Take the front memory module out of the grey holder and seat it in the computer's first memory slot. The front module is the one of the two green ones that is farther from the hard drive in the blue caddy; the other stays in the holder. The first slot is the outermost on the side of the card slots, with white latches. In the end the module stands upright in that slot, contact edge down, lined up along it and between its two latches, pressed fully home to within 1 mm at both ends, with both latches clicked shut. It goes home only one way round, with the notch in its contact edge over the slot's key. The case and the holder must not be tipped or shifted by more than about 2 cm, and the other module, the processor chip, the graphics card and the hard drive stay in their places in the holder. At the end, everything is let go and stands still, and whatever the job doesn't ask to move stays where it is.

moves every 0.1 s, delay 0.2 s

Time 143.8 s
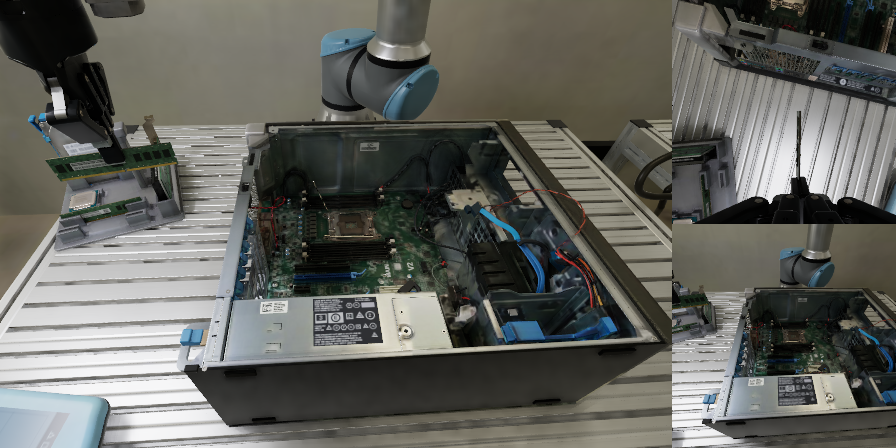C546 R441560331499600500528500404002

R602502494500509500497
R605503501500509500497
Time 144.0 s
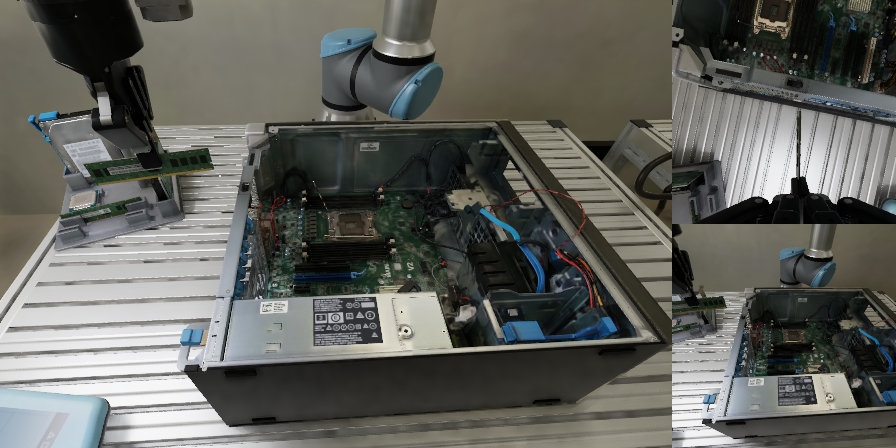C546 R452559330499600500525500403002

R603504508500509500497
R605505514500510500497
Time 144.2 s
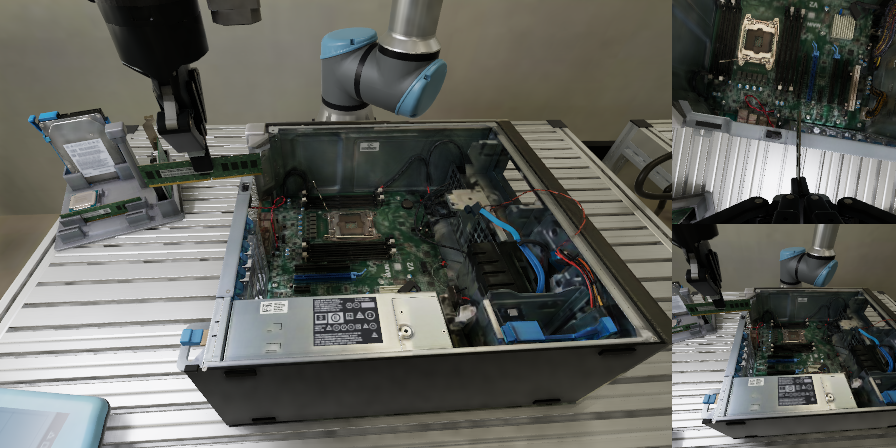C546 R466559329499600500521500402002

R602506519499510500497
R592506521499509500497
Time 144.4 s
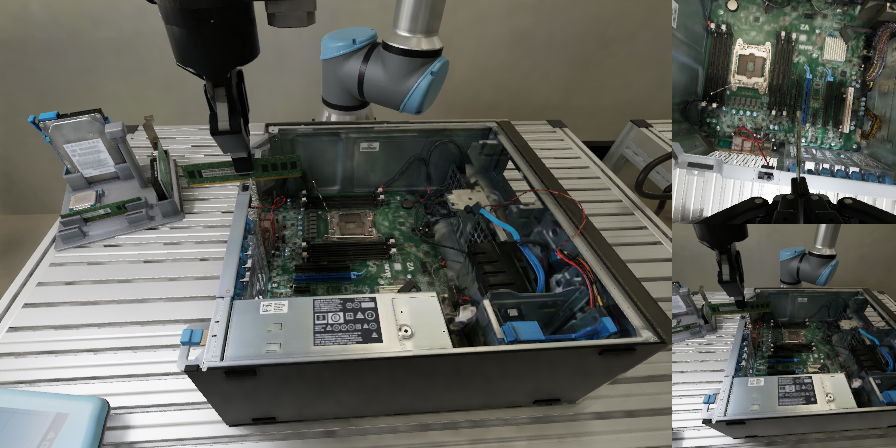C546 R478560329499600500517500401002

R575506521499507500497
R555504517500505500497
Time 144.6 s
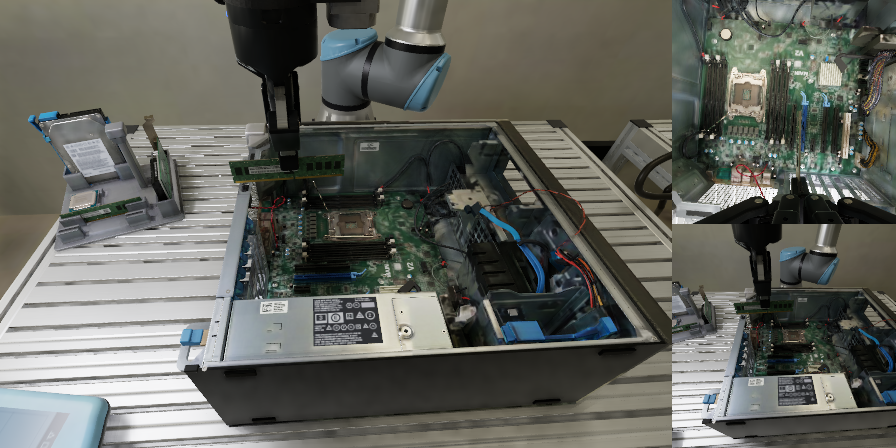C546 R491560331499600500513500401002

R535503512500503500497
R520502507
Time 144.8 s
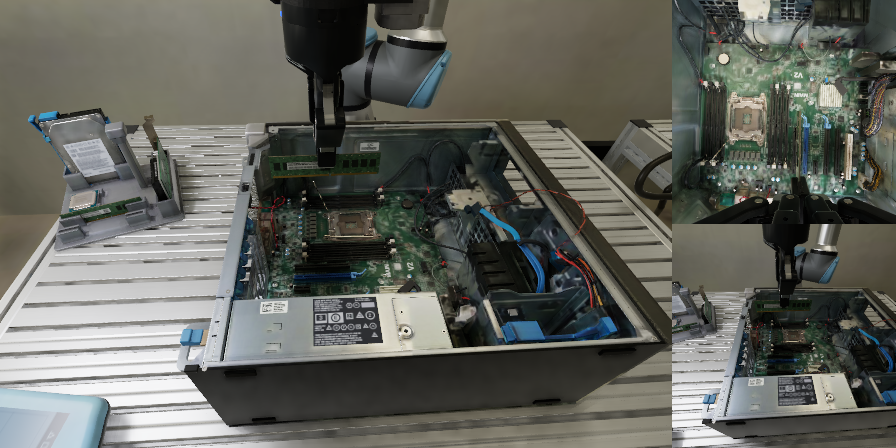C546 R500561334499600499509499400002

R511502504
R505502503
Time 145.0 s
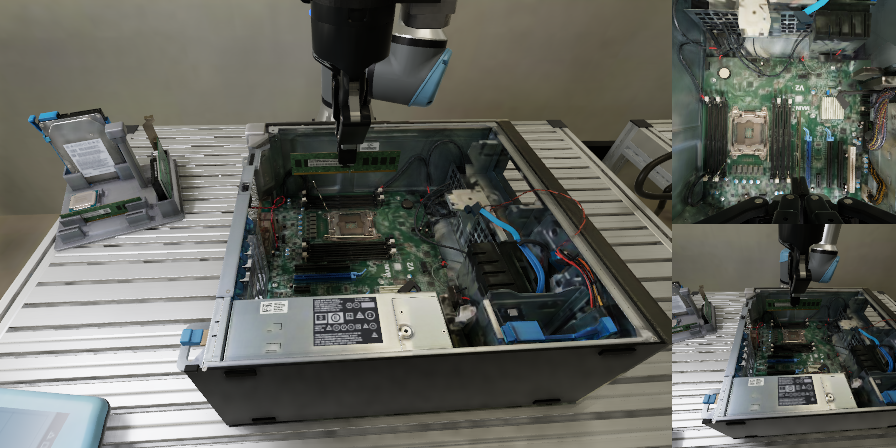C546 R505561335499600499508499400002

R503501502
R501501501
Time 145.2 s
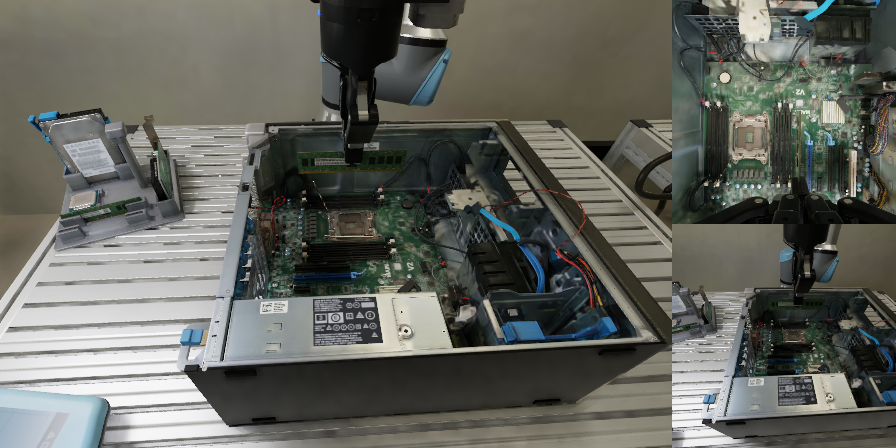C546 R507561336499600499507499400002

hold
hold
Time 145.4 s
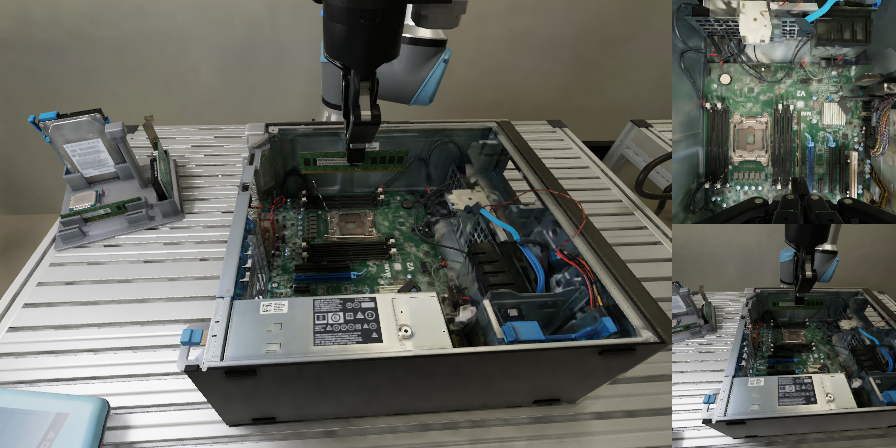C546 R507561336499600499507499400002

hold
R498509498
R497533494
R496564490
R497593491
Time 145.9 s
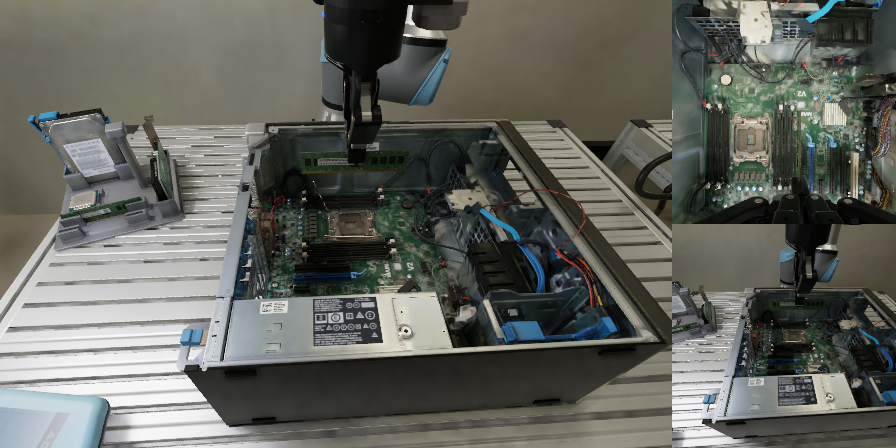C546 R507562336499600499507499400002

R499610497
R502610504
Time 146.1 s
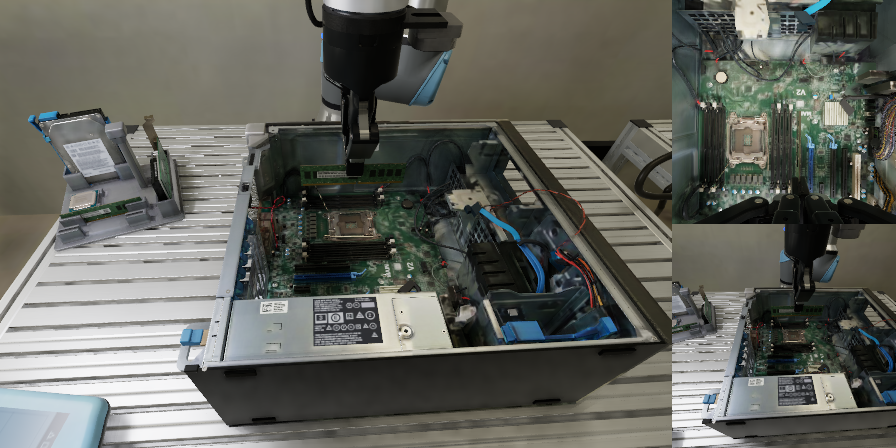C546 R507569335499600499507499400002

R504591508
R504563508
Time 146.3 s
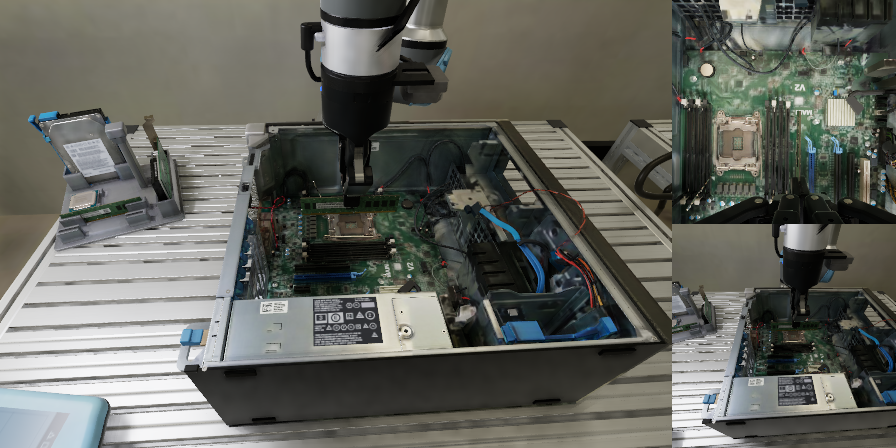C546 R507582334499600499507499400002

R503537506
R502519504
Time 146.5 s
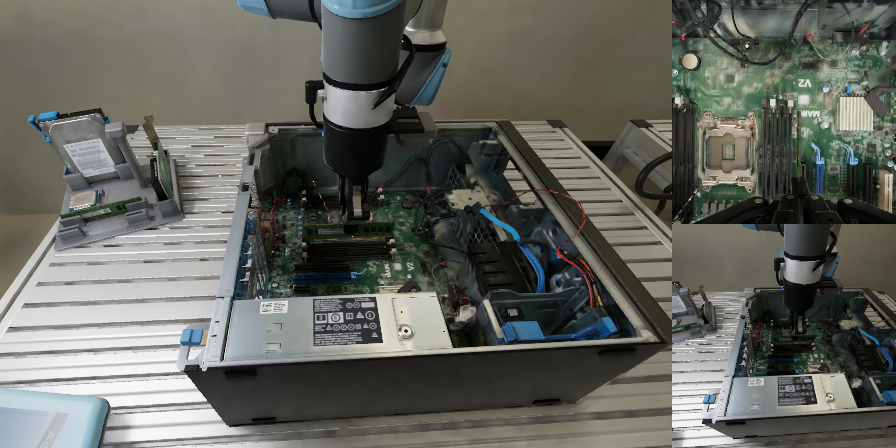C546 R507594335499600499507499400002

R501509502
R500504501
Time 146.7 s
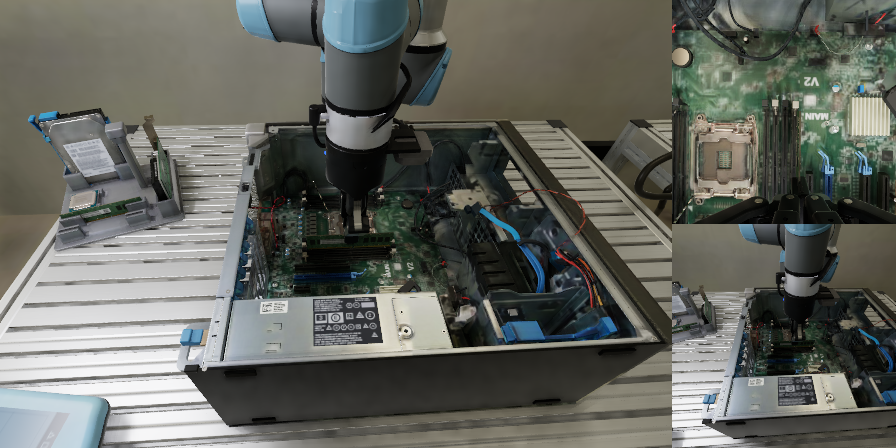C546 R507599336499600499507499400002

R500502500
hold
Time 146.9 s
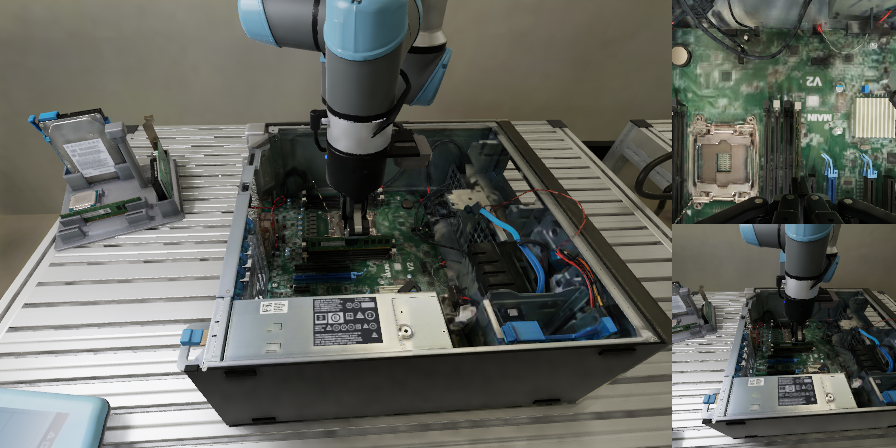C546 R508600336499600499507499400002

hold
hold
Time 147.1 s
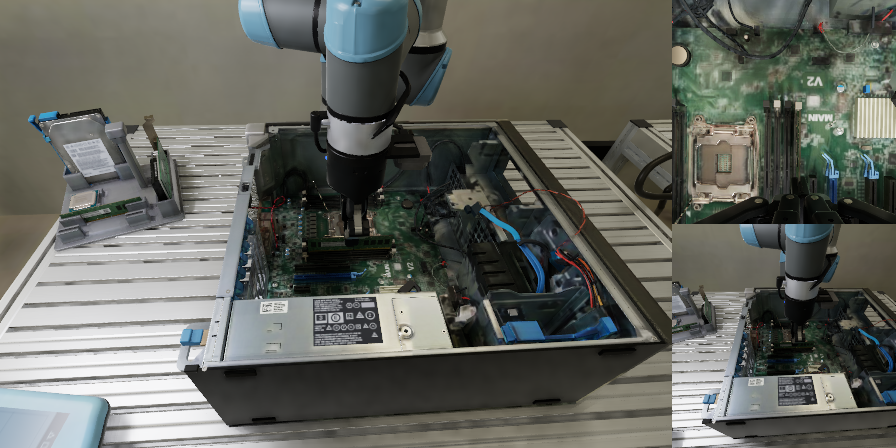C546 R508601337499600499507499400002

hold
R500500500
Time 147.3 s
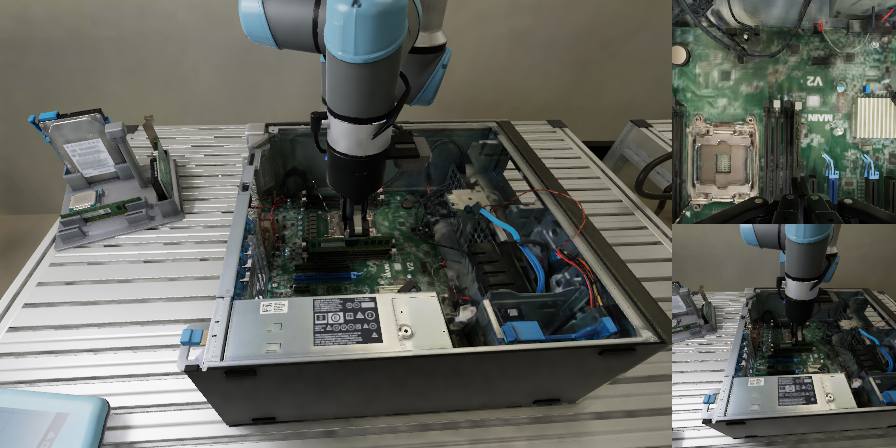C546 R508601336499600499507499400002

R500502500
R500503500
R500504500
R500505500
R500505500
R500505500
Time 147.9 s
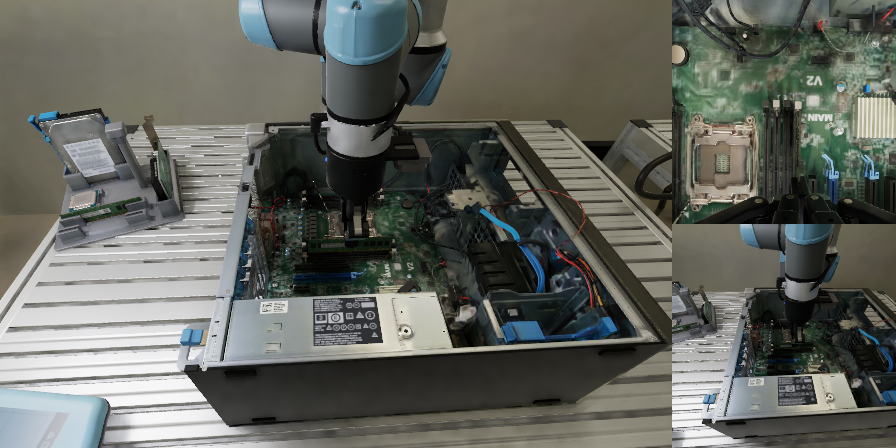C546 R508601336499600499507499400002

R500505500
R500505500
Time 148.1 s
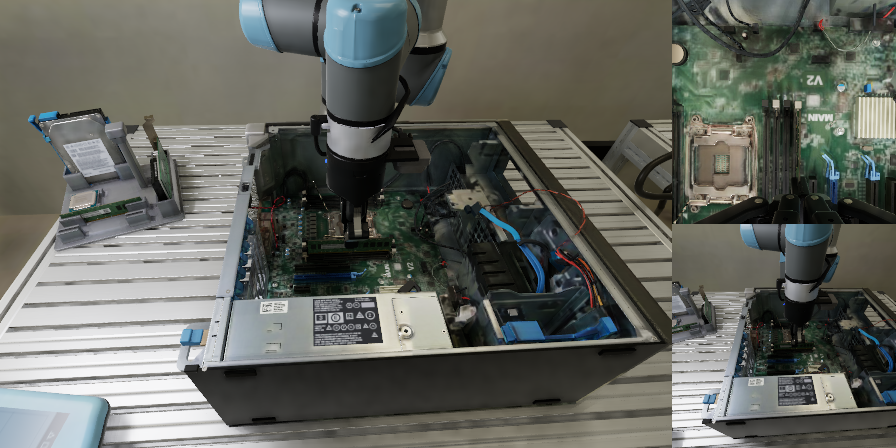C546 R507602336499600499507499400002

R500505500
R500505500
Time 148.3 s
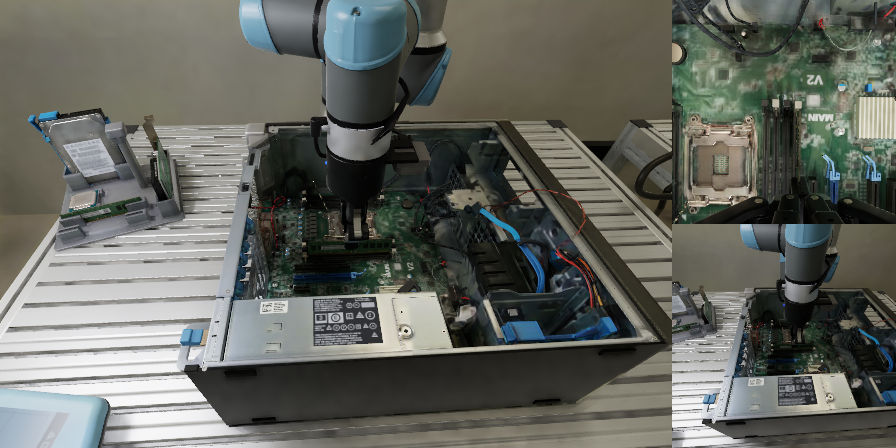C546 R507603336499600499507499400002

R500505500
R500504500
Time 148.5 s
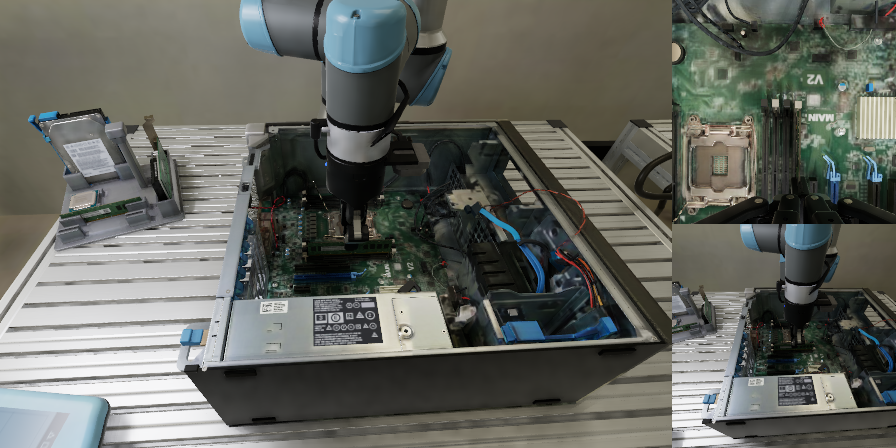C546 R507603336499600499507499400002

R500504500
R500503500
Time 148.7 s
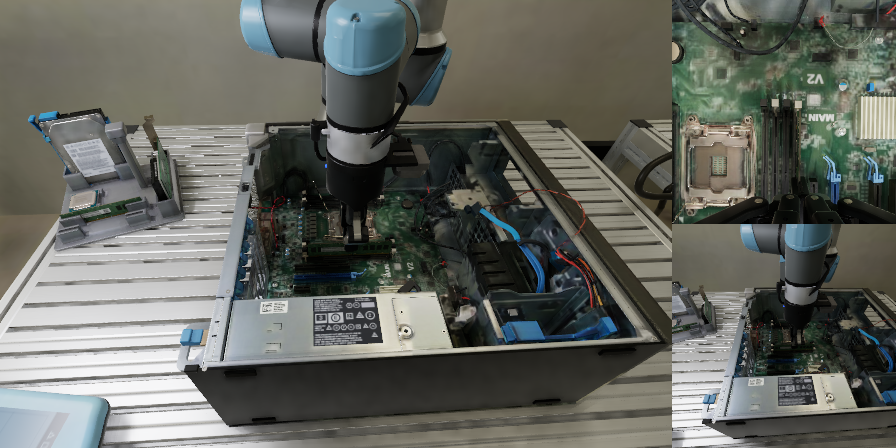C546 R507604336499600499507499400002

R500503500
R500503500
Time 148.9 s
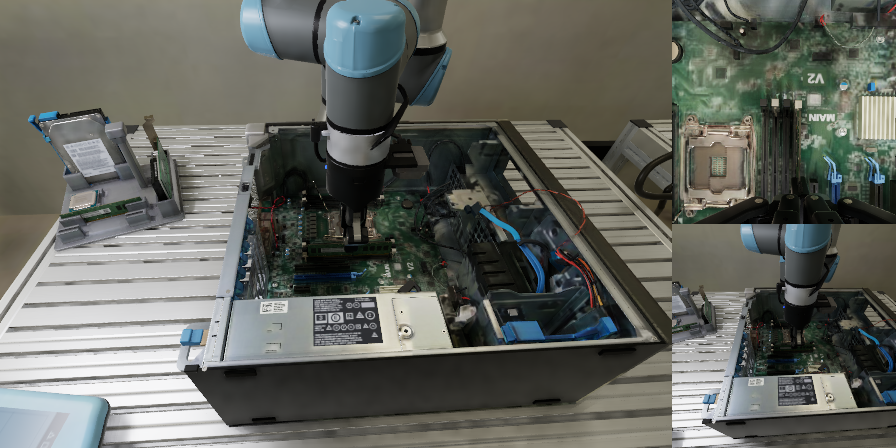C546 R507604336499600499507499400002

R500503500
R500503500
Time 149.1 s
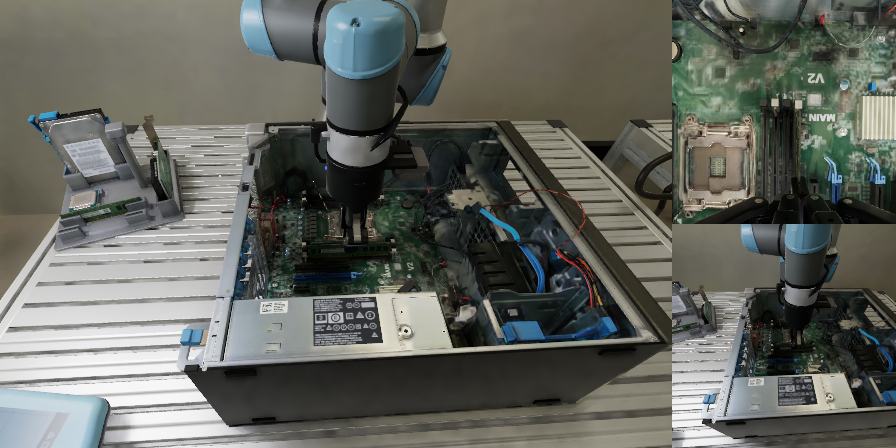C546 R507605336499600499507499400002

R500503500
R500504500
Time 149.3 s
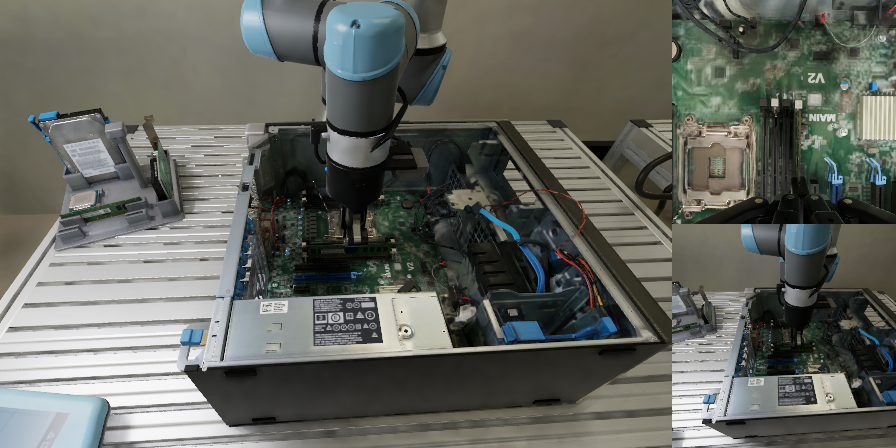C546 R507605336499600499507499400002

R500503500
R500504500
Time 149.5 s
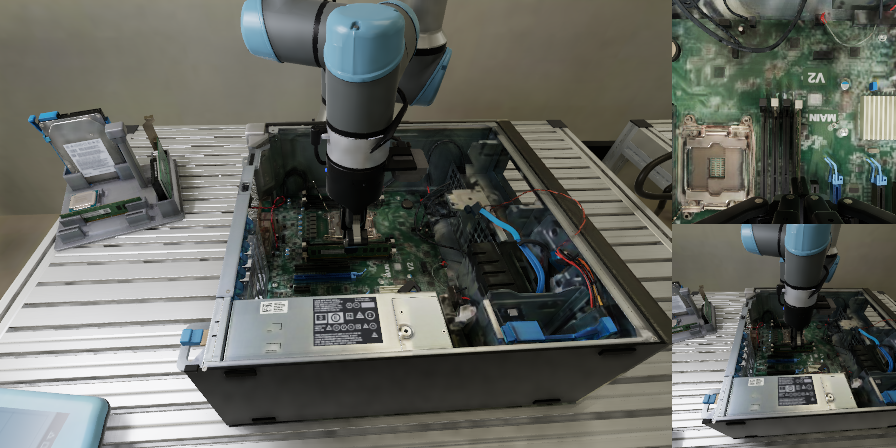C546 R507605336499600499507499400002

R500504500
R500503500
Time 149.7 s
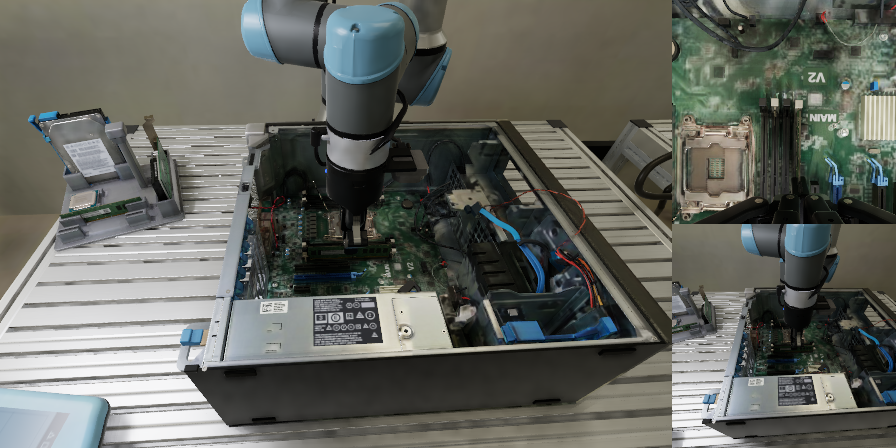C546 R507606336499600499507499400002

R500502500
hold
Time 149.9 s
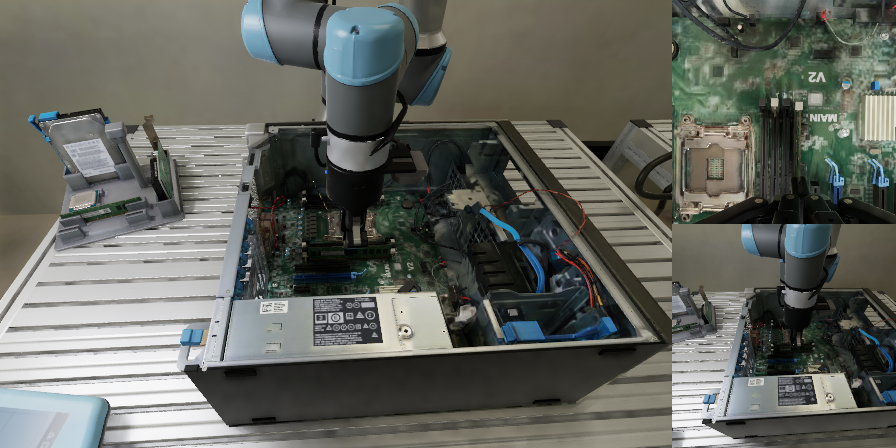C546 R507606336499600499507499400002

hold
hold
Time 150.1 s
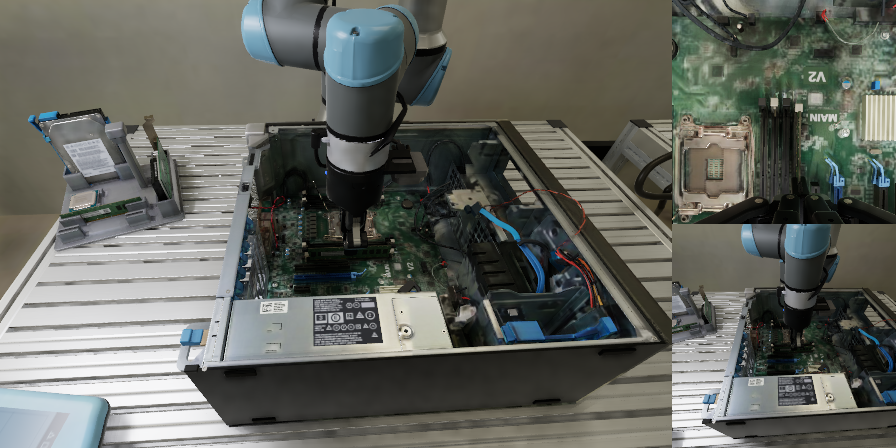C546 R507606336499600499507499400002

R500501500500500500514
R500501500500500500511
R500501500500500500511
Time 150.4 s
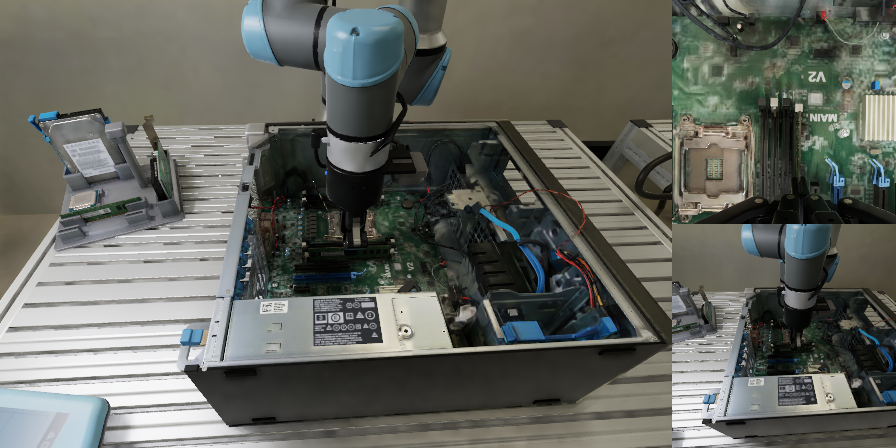C546 R507606336499600499507499400002

R500501500500500500511
hold
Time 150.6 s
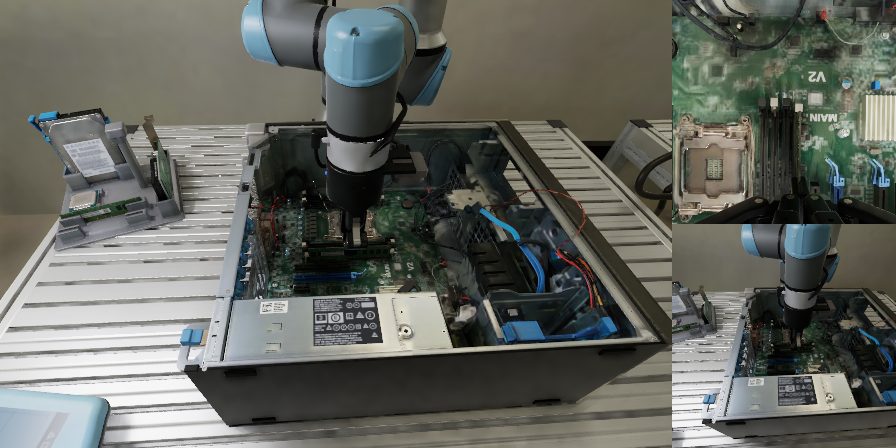C546 R507606336499600499507499400008

hold
hold
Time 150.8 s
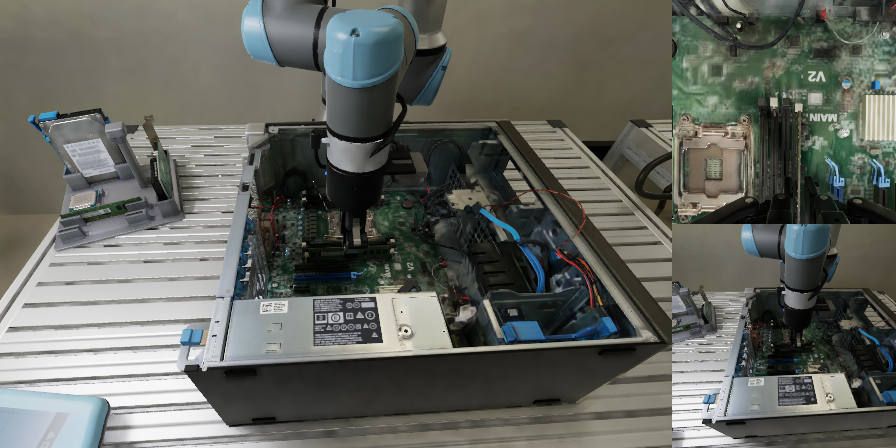C546 R507607336499600499507499400013

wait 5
R500494500500500500530
R500488500500500500530
R500482500500500500530
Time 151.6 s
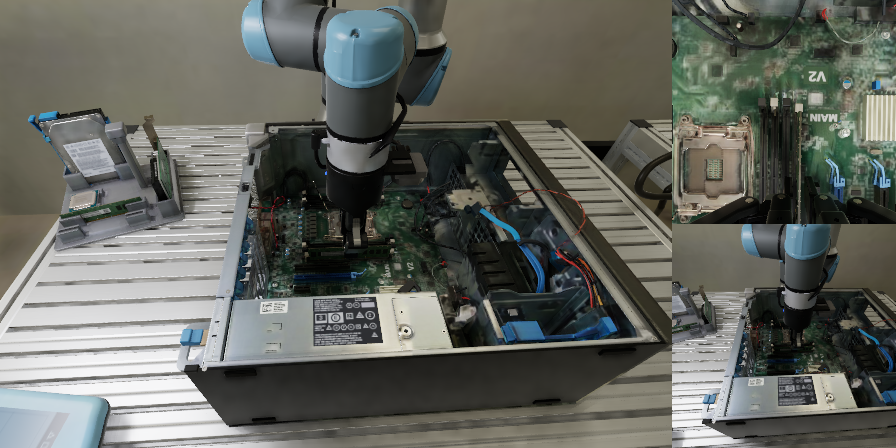C546 R507607336499600499507499400013

R500477499500500500530
R498476499500500500540
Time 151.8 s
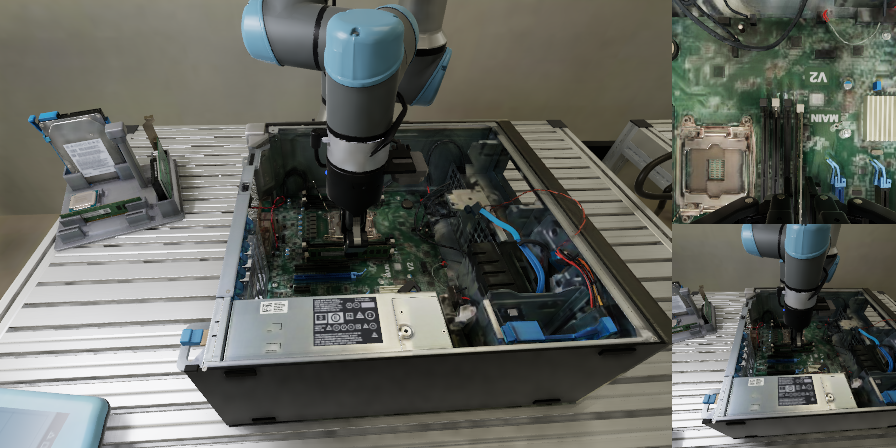C546 R507606336499600499507499400021

R497475499500500500540
R496475499499500500540
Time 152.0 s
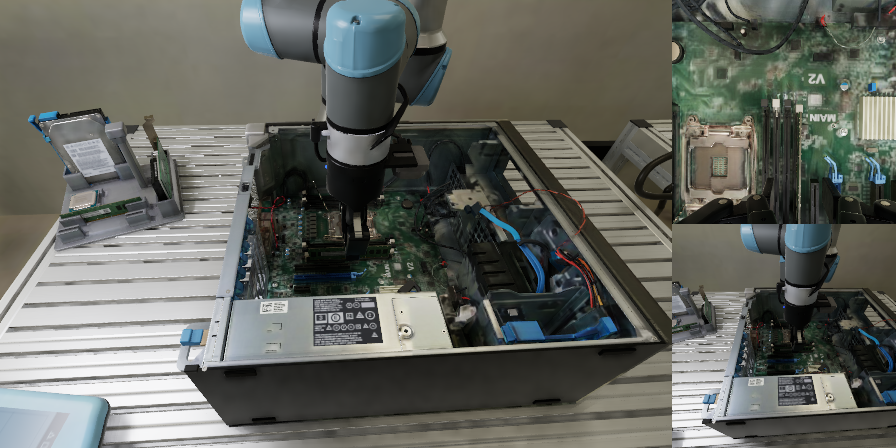C546 R507603336499600500507500400044

R494474499499500500540
R494474499499500500528
